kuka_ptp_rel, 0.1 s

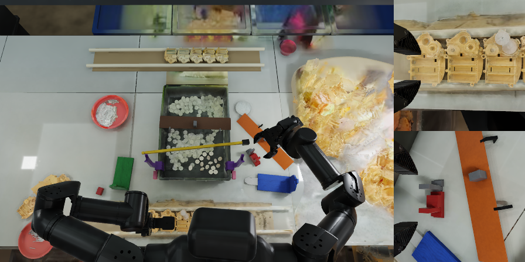R joints -47 -46 57 -77 -164 8 -80, 453 -250 115, -12 23 -97, -87 -49 0, 72. L joints -86 67 -140 -149 49 68 14, 114 268 87, 0 0 -100, -100 1 0, 40. Camera 74 59 1389, 35 0 -94, 0 -100 0

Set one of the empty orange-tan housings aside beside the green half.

R: GRIP(72.7)
L: PTP_REL {A1 -0.05, A2 0.15, A3 -0.53, A4 -0.14, A5 -0.55, A6 -0.03, A7 -0.04}
